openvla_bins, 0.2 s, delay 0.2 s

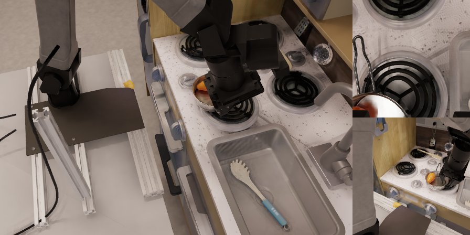R 94 -23 721, 33 38 87, 29 83 -47, 27. Camera 675, 0 -59 -81

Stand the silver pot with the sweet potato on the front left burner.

129 123 121 128 129 127 0
